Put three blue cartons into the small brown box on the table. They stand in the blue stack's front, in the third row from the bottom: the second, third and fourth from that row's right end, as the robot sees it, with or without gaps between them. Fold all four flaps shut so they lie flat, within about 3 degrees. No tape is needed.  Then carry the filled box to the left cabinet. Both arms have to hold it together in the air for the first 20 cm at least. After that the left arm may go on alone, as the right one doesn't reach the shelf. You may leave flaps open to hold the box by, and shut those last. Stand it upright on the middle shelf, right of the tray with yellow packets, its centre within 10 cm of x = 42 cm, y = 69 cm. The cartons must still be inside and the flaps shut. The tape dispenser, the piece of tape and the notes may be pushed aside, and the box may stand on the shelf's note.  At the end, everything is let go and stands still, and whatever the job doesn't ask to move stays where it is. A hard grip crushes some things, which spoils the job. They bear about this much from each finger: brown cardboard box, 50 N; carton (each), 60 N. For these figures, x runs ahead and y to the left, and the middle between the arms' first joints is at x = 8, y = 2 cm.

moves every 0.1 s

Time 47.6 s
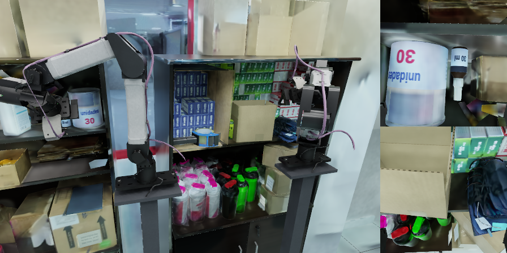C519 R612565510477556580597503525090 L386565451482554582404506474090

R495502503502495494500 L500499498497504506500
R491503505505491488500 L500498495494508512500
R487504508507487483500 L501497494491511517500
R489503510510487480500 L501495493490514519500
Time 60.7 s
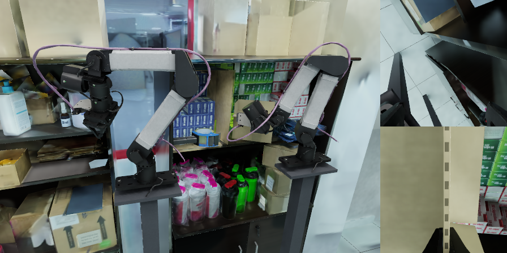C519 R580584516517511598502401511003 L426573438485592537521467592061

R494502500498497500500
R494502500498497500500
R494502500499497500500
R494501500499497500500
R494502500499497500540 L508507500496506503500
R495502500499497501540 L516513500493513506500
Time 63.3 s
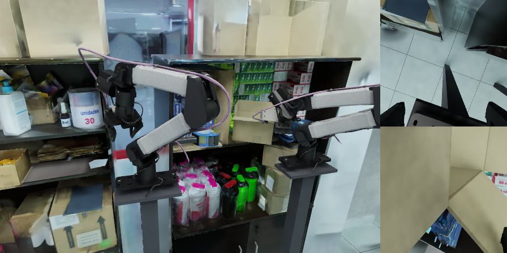C519 R608587513520547586511412545086 L441581440480593530582500557061

R493499501501498505500 L494498502500502504500
R492499501501498505500 L493498502500501504500
R492498501501498506500 L493498502501500504500
R492498501501498506500 L494498502501500503500
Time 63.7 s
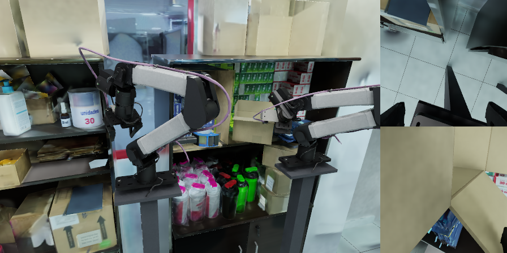C519 R608588513519547586511412546086 L440581441478593530583502555061

R493498501501499505500 L496498501
R494498502502499505500 L498499500
R496497502502500504500
R497497502502500503500
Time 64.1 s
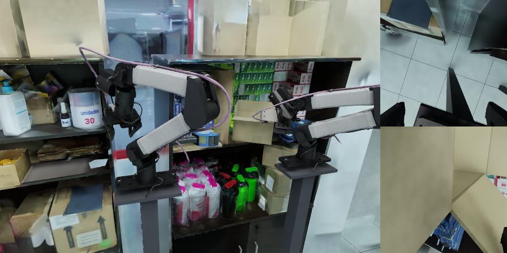C519 R607588513518547586513412546086 L439581441477592531584503555061

R498497501
R499498501
hold
hold
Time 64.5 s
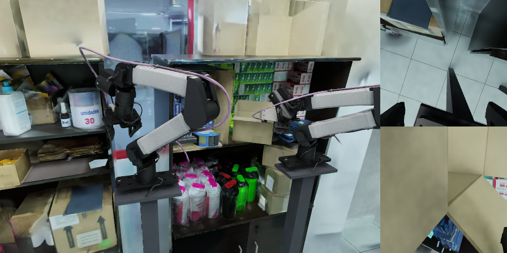C519 R606587514517547587515412545086 L439581441477592531584503555061

hold
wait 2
R489497490502496501500 L503499504499507502500
R478494481505492502500 L506498508498515505500
R471492473507490503500 L508497510498521507500
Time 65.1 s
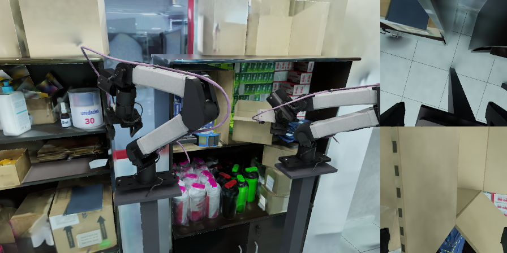C519 R598587510505545589512411545086 L440580442478592532588505548061

R478488472509494503500 L508496511498524509500
R482486480507500510500 L508497510498524509500
R483484487505504518500 L509497512499525509500
R479484492503506526500 L510497512499525509500
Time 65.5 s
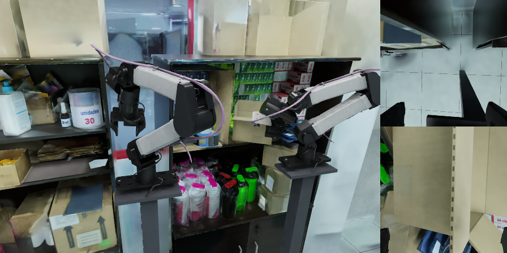C519 R588587502492543590515411544086 L444579446479591537596512524061

R471484490501504529500 L510497511499524509500
R463484488500502528500 L511498511499524508500
R459483488499502529500 L510498510500523508500
R468484492499503524500 L507498508500517506500
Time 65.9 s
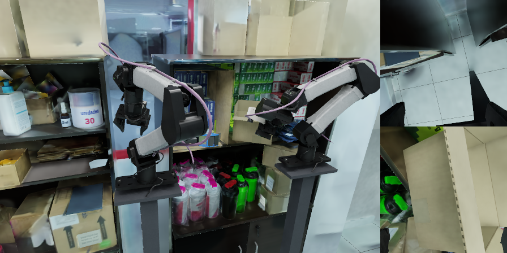C519 R577586498481542589534418546086 L448578449483589541598519499061

R466483492499503524500 L507498507500516506500
R463483491499502523500 L509499508500517506500
R464483492499502521500 L508498507501516506500
R461483493499503522500 L509498507501517506500
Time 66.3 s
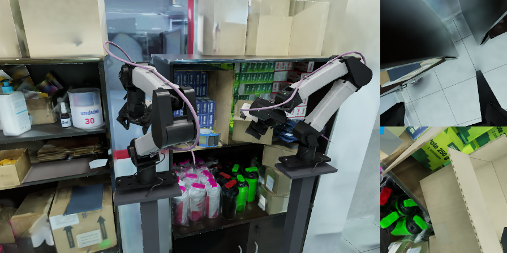C519 R567584495474541587548427549086 L451578451486589544596524483061

R459483494498504523500 L509498507501517506500
R461482495498503522500 L510499507501517506500
R458481497498504523500 L510499507502517506500
R456481499497505523500 L510499507502517506500
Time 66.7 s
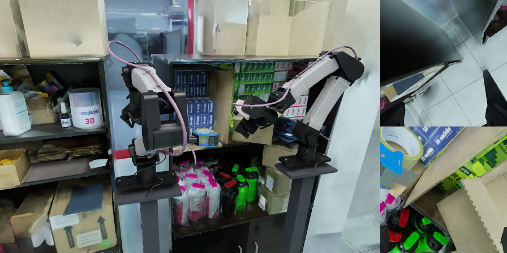C519 R555583493468538587562439550086 L455577453490588547590528466061

R458483500497505521500 L510499507501516505500
R456483505496506521500 L511498507501517505500
R456484510496507522500 L511498507502517506500
R460486512496508520500 L510498506502516505500
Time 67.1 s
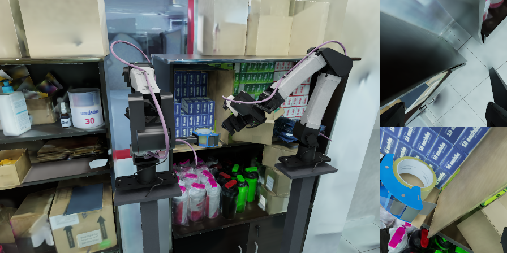C519 R543580494466535587574453548086 L459577454495587549581532451061

R460487517495508520500 L511497506503516505500
R461487523495509520500 L511498506503517505500
R464489525495509519500 L512498506503517505500
R467490529495509518500 L512498505503517505500
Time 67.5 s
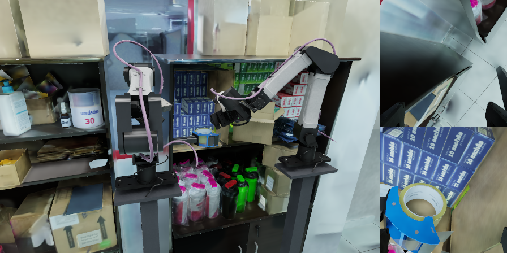C519 R532578501468533589585468542086 L463576455500586551570537438061

R469491532495508517500 L513498505503517505500
R471491535496508517500 L512498504503516505500
R477493526497506513500 L508499504502511504500
R481495522498504511500 L506499504502509503500
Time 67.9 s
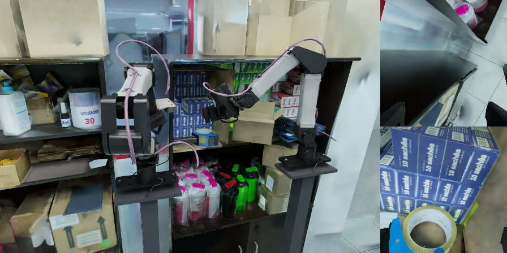C519 R526577510472532591592482535086 L466576456505585552558540429061

R483495520498504509500 L506499504502508503500
R484495522498504509500 L506499503502508503500
R486496521498504508500 L506499503502507502500
R488497517498503507500 L504500503502505502500
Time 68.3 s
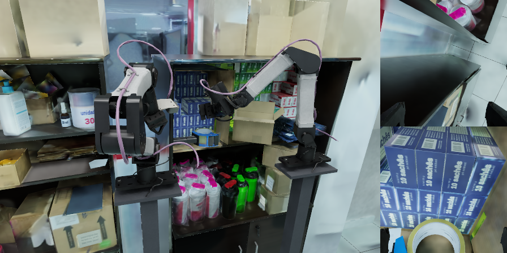C519 R523576516473531591594490531086 L468576456507585552552542425061

R489498514499502505500 L504499503502505502500
R490498513499502505500 L504499503502505502500
R490498513499502504500 L503499503502504502500
R491498513499502504500 L503499503502504501500
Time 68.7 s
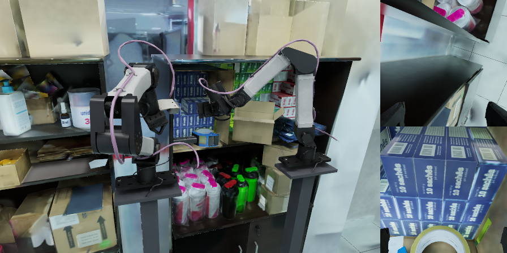C519 R521576519473531591595494530086 L469576456508585552548543423061

R491498513499502504500 L503499503502504501500
R492499510499502503500 L503499503502503501500
R493499508 L503499503
R494499506 L502500502
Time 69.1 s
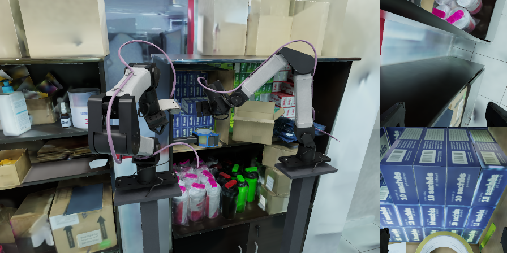C519 R520575521474530592596497529086 L470576456509585552545544422061

R496500505 L501500502
R497501505 L500500502
R497501505 L500499502
R497501504
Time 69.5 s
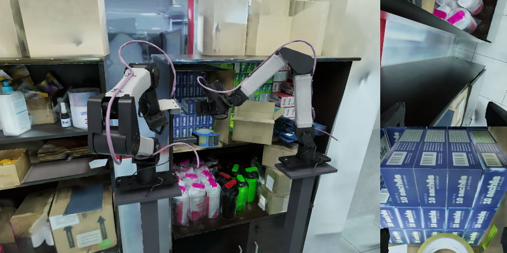C519 R519575522474530592596497528086 L470576456509584553545544423061

R498501502
R499501501
hold
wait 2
R498502513501500500500
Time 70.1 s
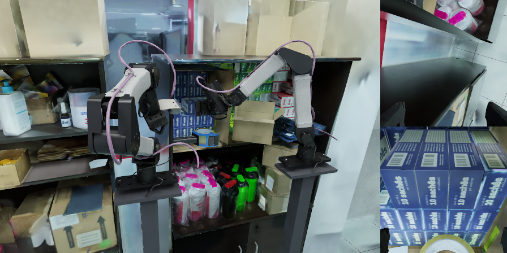C519 R519575522474531592596498528086 L470576457509584554545545423061

R496502524502500500500
R494502530503500501500
R492498524504499501500
R489494517504498502500
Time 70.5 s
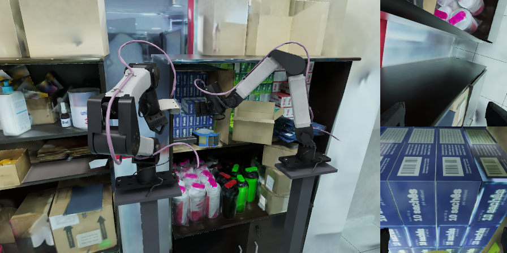C519 R519578531477530592597496525086 L470576457509584554545545423061

R489492513503497502500
R491493513503498502500
R493494512503498502500
R494496509502498501500
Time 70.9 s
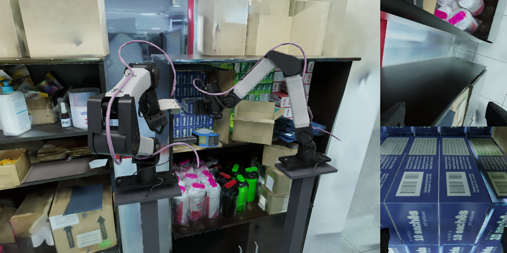C519 R517578535476529593597497526086 L470576457509584554545545423061

R494496507
R494495507
R494495508
R494496508
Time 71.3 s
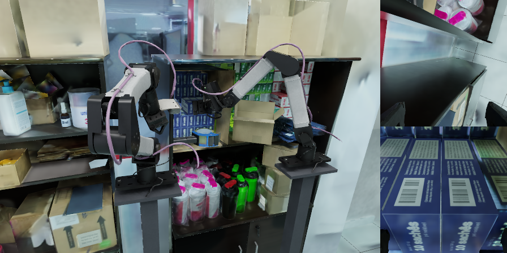C519 R516578537475529592596497527086 L470576457509584554545545423061

R496496506
R496496503
R497496502
R497496502
R498496503
R498496502
